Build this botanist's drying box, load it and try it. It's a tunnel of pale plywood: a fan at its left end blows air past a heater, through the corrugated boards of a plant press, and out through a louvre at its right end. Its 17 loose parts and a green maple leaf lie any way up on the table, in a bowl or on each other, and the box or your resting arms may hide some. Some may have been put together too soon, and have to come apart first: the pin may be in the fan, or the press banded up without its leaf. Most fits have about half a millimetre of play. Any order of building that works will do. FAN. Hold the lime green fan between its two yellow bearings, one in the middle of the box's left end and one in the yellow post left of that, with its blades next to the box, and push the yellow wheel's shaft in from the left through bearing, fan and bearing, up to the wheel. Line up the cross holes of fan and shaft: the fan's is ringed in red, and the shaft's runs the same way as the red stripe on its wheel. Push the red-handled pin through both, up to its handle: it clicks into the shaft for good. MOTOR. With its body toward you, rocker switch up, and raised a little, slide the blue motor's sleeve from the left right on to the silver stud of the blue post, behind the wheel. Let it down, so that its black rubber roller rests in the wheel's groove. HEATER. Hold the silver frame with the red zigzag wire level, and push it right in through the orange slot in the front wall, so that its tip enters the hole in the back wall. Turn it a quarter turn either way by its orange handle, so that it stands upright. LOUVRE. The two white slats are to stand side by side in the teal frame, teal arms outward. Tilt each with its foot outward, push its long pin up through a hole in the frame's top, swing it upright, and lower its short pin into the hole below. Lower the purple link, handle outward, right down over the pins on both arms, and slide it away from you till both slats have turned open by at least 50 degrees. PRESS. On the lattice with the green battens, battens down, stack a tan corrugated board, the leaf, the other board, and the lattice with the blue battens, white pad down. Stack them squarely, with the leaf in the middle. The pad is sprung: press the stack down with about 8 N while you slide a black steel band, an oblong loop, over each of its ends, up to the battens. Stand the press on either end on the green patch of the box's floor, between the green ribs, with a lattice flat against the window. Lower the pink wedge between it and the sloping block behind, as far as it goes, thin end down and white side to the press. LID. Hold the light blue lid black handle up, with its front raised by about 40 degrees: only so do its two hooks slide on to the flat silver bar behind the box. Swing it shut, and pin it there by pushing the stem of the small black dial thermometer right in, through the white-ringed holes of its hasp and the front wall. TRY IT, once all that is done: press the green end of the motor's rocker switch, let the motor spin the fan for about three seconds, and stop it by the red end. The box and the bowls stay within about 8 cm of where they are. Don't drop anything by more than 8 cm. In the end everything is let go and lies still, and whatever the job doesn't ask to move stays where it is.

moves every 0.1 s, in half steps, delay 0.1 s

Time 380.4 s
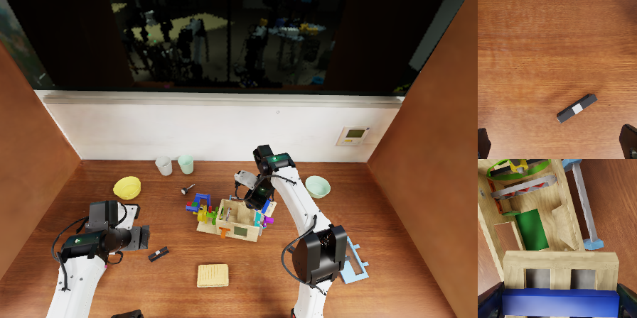C547 R517670357476596514544498590066 L422673326499587549600500503084

R444474444508490502490
R444478444507492504490
R444480444507492504490
R444484446507492504490
R444488446507492504490
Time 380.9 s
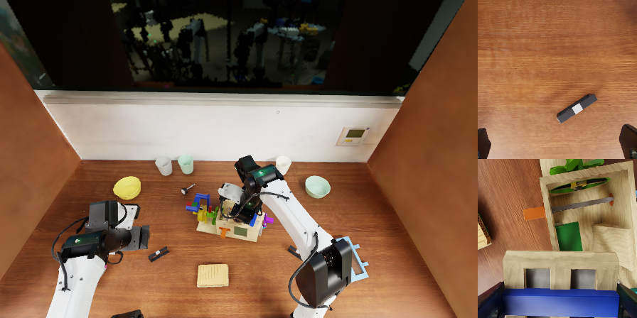C547 R505669343474596512534497594066 L422673326499587549600500503084

R444490446507492504490
R444494444505492503490
R444498446505490505490
R445502449505490505490
R445508449505490505490
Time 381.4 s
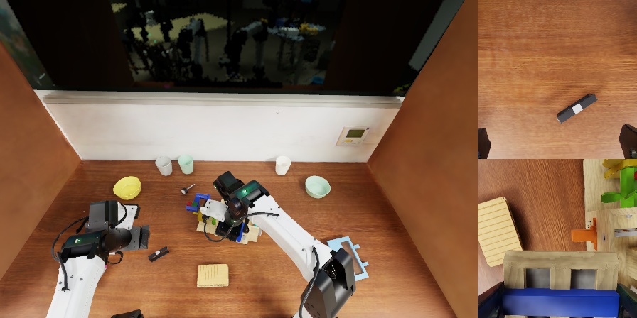C547 R492671328472596510522497597066 L422673326499587549600500503084

R445512449505490503490
R447514449505490503490
R451526457505490503490
R454536461503488503490
R458544462504488501490
